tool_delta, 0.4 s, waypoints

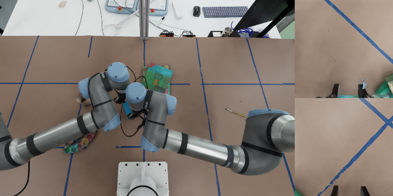R -27 768 186, 1 100 -1, -74 0 -67, 45. L -106 763 272, -1 100 1, 73 0 68, 43. Camera 829, 2 94 34, 100 -2 0

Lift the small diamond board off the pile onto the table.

R495536495500498510501 L489476500500499511499
